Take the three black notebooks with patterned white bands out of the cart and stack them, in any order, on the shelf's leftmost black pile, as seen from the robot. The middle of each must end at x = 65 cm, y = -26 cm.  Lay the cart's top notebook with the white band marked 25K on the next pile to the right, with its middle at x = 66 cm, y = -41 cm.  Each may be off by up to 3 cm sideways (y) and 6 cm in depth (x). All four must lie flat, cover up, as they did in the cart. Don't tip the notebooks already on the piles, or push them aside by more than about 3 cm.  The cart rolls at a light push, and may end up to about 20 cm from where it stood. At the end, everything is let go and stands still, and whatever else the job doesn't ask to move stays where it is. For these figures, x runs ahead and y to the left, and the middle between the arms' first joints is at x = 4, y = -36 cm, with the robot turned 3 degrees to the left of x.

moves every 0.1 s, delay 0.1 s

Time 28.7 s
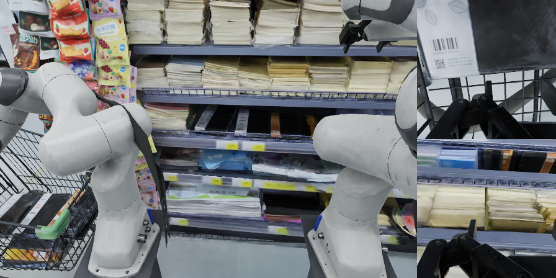C536 R607580464506586551400502508087e577541315 L287728415513599497596487475060e370590440

hold
L502499499
L502499499
L502499499
hold
hold
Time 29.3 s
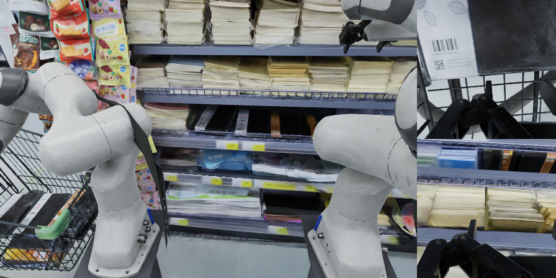C536 R607580464506586551400502508087e577541315 L288728415512599497596487475060e370590440

hold
L500498501
L499498501
L499498507501501500500
L498498513
L497499518502502499500
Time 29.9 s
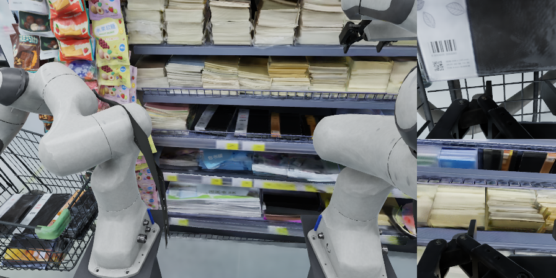C536 R607580464506586551400502508087e577541315 L288728415512599497596488474060e370590440

L496500522
L498504525502500499511
L502507527503499498511
L505508529503499498513
L505508530503498498505
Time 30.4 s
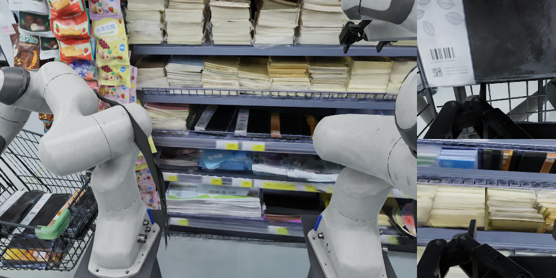C536 R607580464506586551400502508087e577541315 L288729423512599500595488471072e371590442

L504506530502499498500
L503504529503500498500
L502503526503501498500
L502503522503503498500
L501503520502503498500
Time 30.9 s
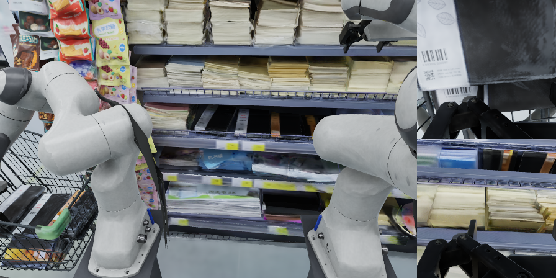C536 R607580464506586551400502508087e577541315 L289730431513599502594489469076e372591443

L501503519502504498500
L503503519501504498500
L504503519501504498500
L506503520501504498500
L508503524501504497500
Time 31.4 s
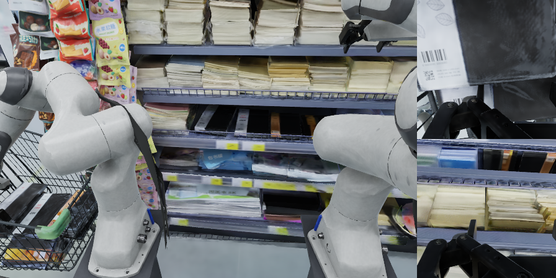C536 R607580464506586551400502508087e577541315 L289730434512599502593489466076e373591443

L510503530501505497500
L513503535501505497500
L515503540502506497500
L518504544502506496500
L520504546502506496500
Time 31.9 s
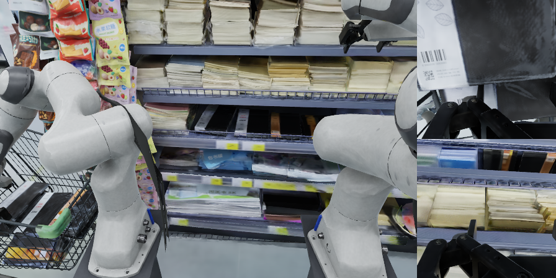C536 R607580464506586551400502508087e577541315 L289729437511599500592490462076e374591445

L520504546502505495500
L520503545502505495500
L520503543502504495500
L520502542502504496500
L519502540502504496500
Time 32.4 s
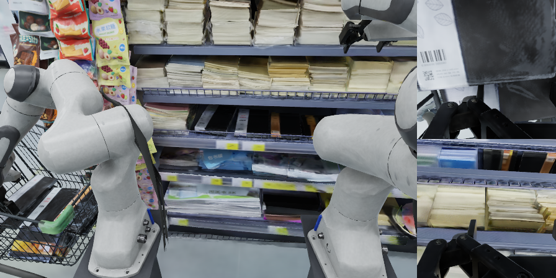C536 R607580464506586551400502508087e577541315 L292730447511599500589490456076e377591448

L519502539502503496500
L519502537502503496500
L516502531502502496500
L515502528501502496500
L514502525501501496500
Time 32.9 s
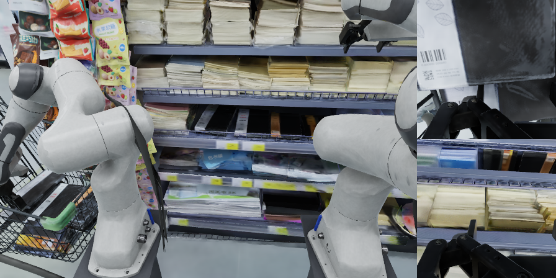C536 R607580464506586551400502508087e577541315 L295730454512599500587490452076e379590450

L513503524501500497500
L513502524501500497500
L513502524501499497500
L511502520501501497500
L509501516502503497500
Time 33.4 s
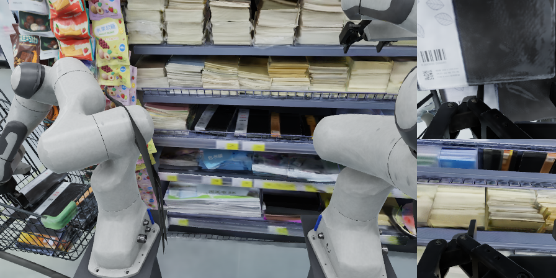C536 R607580464506586551400502508087e577541315 L296730456512599500586490451076e380590450

L508500514502504497500
L508500514502504497500
L508500514502503497500
L508500515502502497500
L508500515502502497500
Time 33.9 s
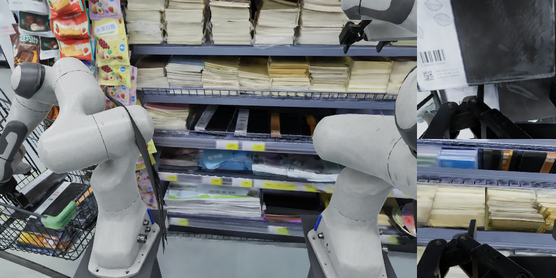C536 R607580464506586551400502508087e577541315 L296730456512599499585490449076e380590451

L508500515502501497500
L508500514502501497500
L507501514502501497500
L507501513502501497500
L507501512502501497500
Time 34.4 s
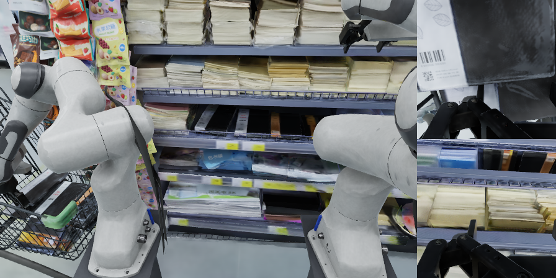C536 R607580464506586551400502508087e577541315 L297730457512599499585490448076e380590450

L507501512502501497500
L507500512502501497500
L507501512502501497500
L507501512502501497500
L507501512502501497500
L507501512502501497500
L507501512502501497500
L507501512502501497500
L505495510503506496500
L503490508504511496500
L505487510505510497491
L508485512505507498491
L512484515506503501489
L516486516507502503500
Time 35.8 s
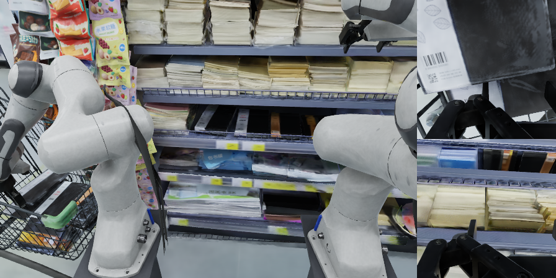C536 R607580464506586551400502508087e577541315 L295727457511599500580492441067e380587450

L519487520508501506491
L523487522508500507500
L522487522508500507492
L520487521509501506495
L518487520509501506492
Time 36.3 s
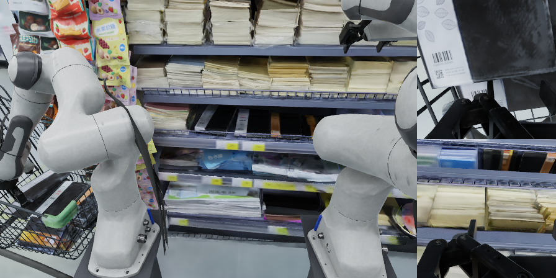C536 R607580464506586551400502508087e577541315 L295723459496600506580507440054e382580451

L518488521510501505495
L517488522510501506492
L516489523510502506495
L516489524511500505492
L516489525511498505500
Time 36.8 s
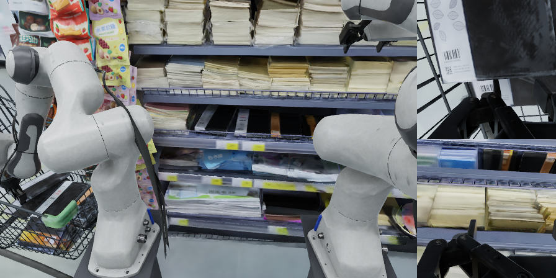C536 R607580464506586551400502508087e577541315 L295720460482598513578522442043e383575450

L518490525513491501500
L518490525514485498500
L509490521516480495500
L503490523519477493500
L491490520517476492519
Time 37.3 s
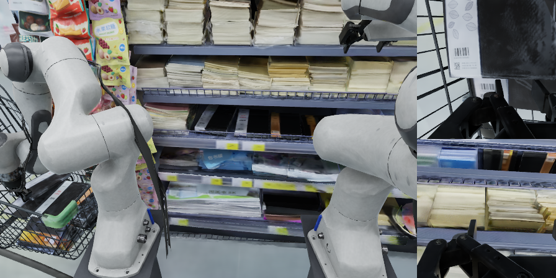C536 R607580464506586551400502508087e577541315 L297717460476595520586530458039e382570447

L480492516515476490519
L478491519518478491530
L479491520522480492520
L484492521522490496517
L487492524521499499507
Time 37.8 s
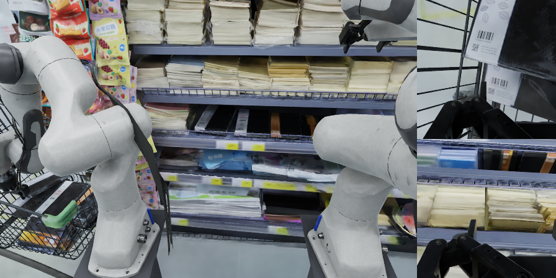C536 R607580464506586551400502508087e577541315 L291714462476592530595529486073e377568442

L491490527516511503505
L491488520511517506500
L492488515507521508500
L493487513506522510500
L495487512505523511500
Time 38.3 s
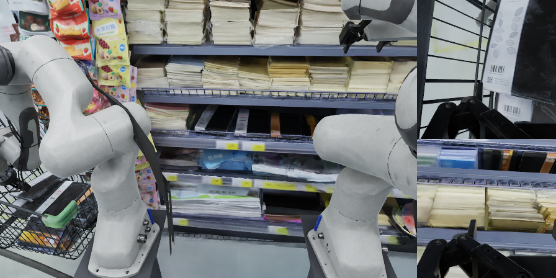C536 R607580464506586551400502508087e577541315 L291710472479586546588537471079e375566438

L496487511504524511500
L499488509504524511500
L500488507503524511500
L502488505503523512494
L504488503503523512494
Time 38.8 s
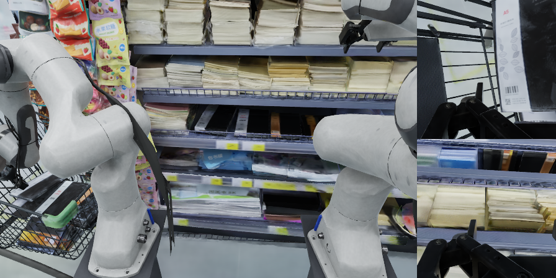C536 R607580464506586551400502508087e577541315 L291706478482582555568551446077e375564437

L505488501503523513490
L506488500503522514494
L506488499502521514488
L506488498502521515493
L506489498502521515487
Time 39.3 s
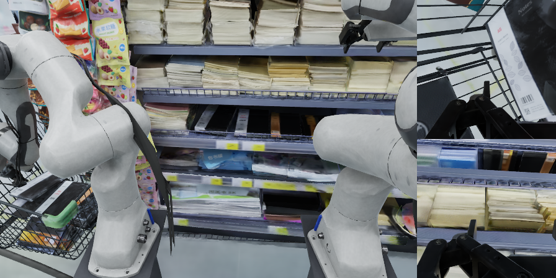C536 R607580464506586551400502508087e577541315 L295703481485579560538561430059e376561436

L506489498502521515492
L506490498502520515483
L505490498502520515489
L504490499501519516481
L504490500500519516489
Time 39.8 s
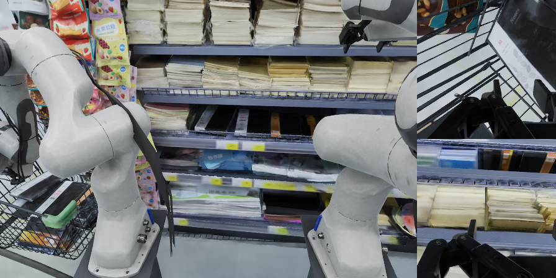C536 R607580464506586551400502508087e577541315 L298700483486576564505565424042e377558436

L503491500499518516460
L502491499499518516468
L500494497499512511469
L498496494500506506480
L496497493501502502490
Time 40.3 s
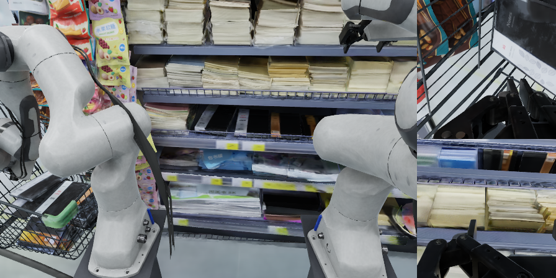C536 R607580464506586551400502508087e577541315 L300697486487575564478561424001e379556436

L495498493
L495498493
L495498493
L496499494
L497500496
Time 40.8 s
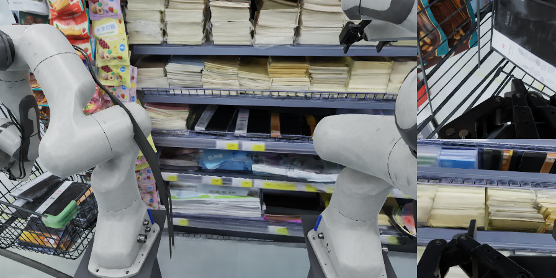C536 R607580464506586551400502508087e577541315 L299697484486575565477562425000e379556436

hold
hold
L500502502
L500502501
hold
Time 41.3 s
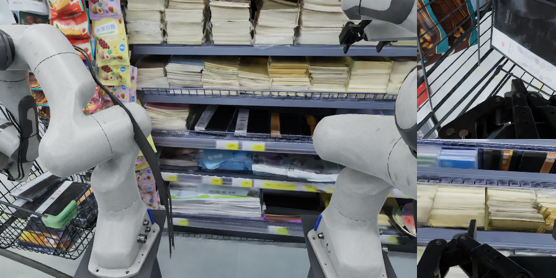C536 R607580464506586551400502508087e577541315 L299696484486574566477562425000e379556436

L499502499
L499502499
L499502499
L499502500
hold
L497501495495495497516
L496500491491491495516
L493501486490485491520
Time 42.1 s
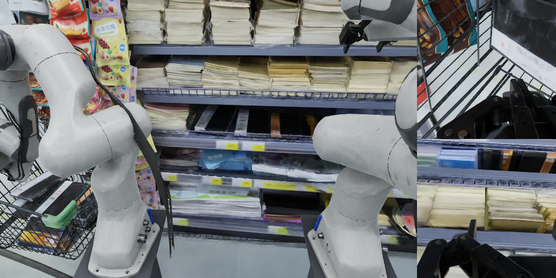C536 R607580464506586551400502508087e577541315 L299697482486576564481561423013e380556437

L492502485490481488511
L490502484492479487516
L488504482493477487509
L487506482494477488516
L486508482494476488508
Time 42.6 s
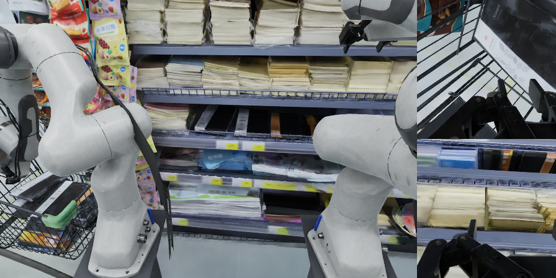C536 R607580464506586551400502508087e577541315 L297698476484583554511556418034e381556438

L485511484495476488514
L484513484495475489507
L482515485495475490514
L482517485494475490508
L481517485495475491514
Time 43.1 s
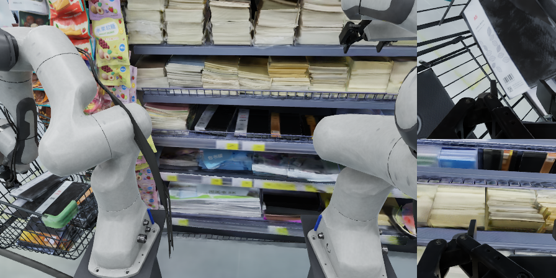C536 R607580464506586551400502508087e577541315 L294702470482587545543548424057e380559439

L480518486495474492507
L480519486495474492514
L480519486495474493508
L481520485496473494512
L482520485496473495506
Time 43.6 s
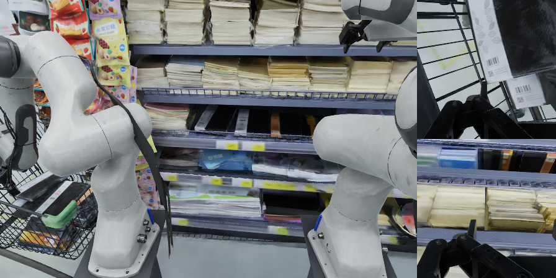C536 R607580464506586551400502508087e577541315 L289709464479591536571539441073e378565441

L484520485496473495500
L486520484496473495500
L488519485496473496500
L489519486496473497500
L492519492496481499500
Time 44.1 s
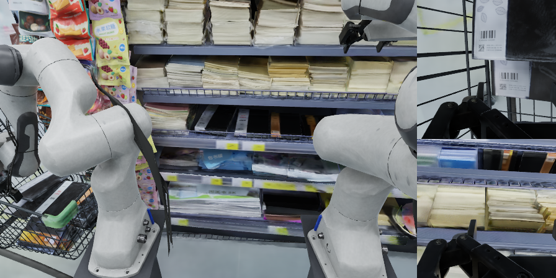C536 R607580464506586551400502508087e577541315 L287716458477594526589531468077e377571443

L493518497497489501500
L493516500497494502500
L493513501498496502500
L493509503499497502500
L494507505499497502500
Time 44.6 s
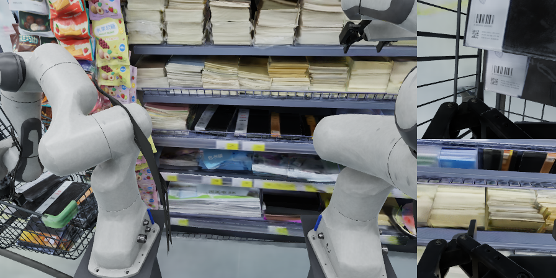C536 R607580464506586551400502508087e577541315 L288722456476594523592529474077e376576444

L495507507499497502500
L496507508499497502500
L496507507499498503500
L496505505499498503500
L495503504499498503500
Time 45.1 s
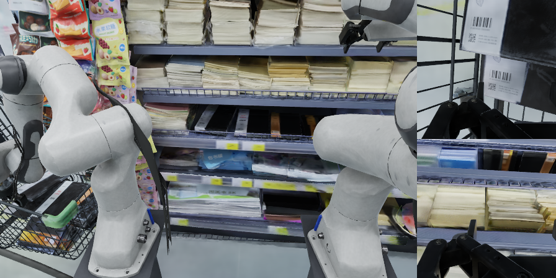C536 R607580464506586551400502508087e577541315 L288724458476594523592529475077e376578445

L494501503499499503500
L494500502498499503500
L494500502498499502500
L494500502
L496501502
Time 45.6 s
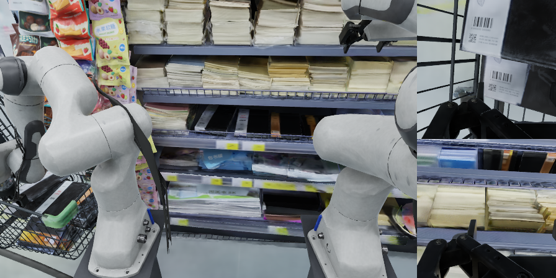C536 R607580464506586551400502508087e577541315 L288724458475594522592530476077e376579445

L497501501
hold
hold
hold
hold
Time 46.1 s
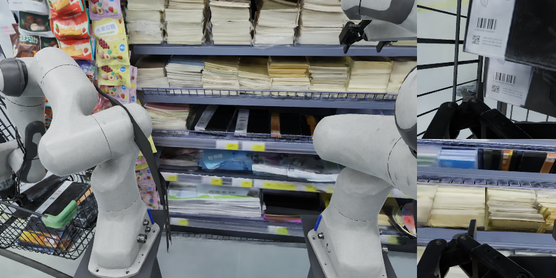C536 R607580464506586551400502508087e577541315 L287724458474594521592531476077e376580445

hold
hold
hold
hold
hold
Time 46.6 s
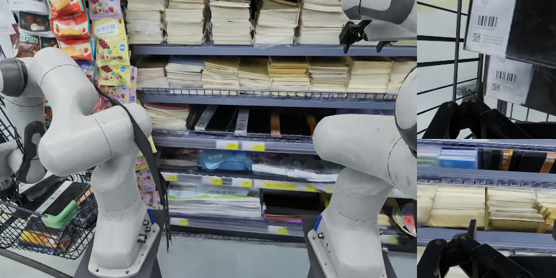C536 R607580464506586551400502508087e577541315 L287724458474594521592531476077e376580445

hold
L500501508501500500512
L498502514501500500512
L498502513500500500509
L500502513
L503503511
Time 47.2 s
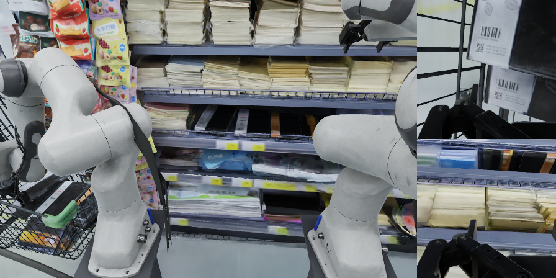C536 R607580464506586551400502508087e577541315 L286724462475594522592530476088e376580445

L504503508
L507502508
L510502509
L512501508
L514501507
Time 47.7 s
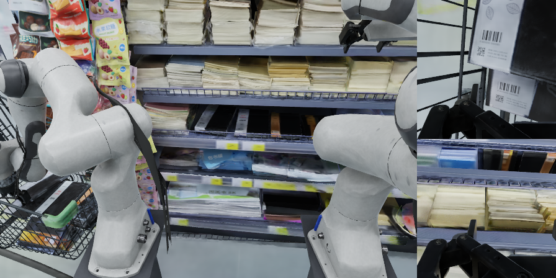C536 R607580464506586551400502508087e577541315 L286724462473594520592531476088e377581446

L516501506
L518501505
L517501505
L516500506
L515499507
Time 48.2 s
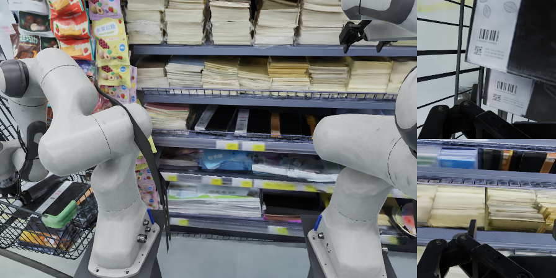C536 R607580464506586551400502508087e577541315 L287725462473594520592531477088e377581446

L514498507
L514498507
L513498508
L511497508
L509497509
